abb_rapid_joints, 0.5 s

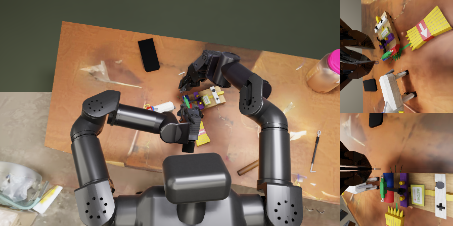R joints -94 -8 137 -44 115 9 -57, 546 -17 118, -16 46 -87, -95 -31 1, 8. L joints -84 21 -110 -114 -56 11 -80, 438 -41 159, 62 -2 -79, 10 99 5, 29. Camera 13 58 1315, 32 -1 -95, -1 -100 1
T_ROB_R: MoveAbsJ [-93.6,-8.0,136.8,-43.9,115.0,9.4,-57.3], vmax, fine, tool0;
T_ROB_R: g_MoveTo 8.0;
T_ROB_L: MoveAbsJ [-83.9,20.5,-109.9,-113.7,-56.4,10.5,-80.3], vmax, fine, tool0;
T_ROB_L: g_MoveTo 28.5;

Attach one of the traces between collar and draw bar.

T_ROB_R: g_MoveTo 0.0;
T_ROB_L: MoveAbsJ [-78.0,12.8,-108.3,-103.2,-54.9,22.5,-86.1], vmax, fine, tool0;
T_ROB_L: g_MoveTo 29.6;
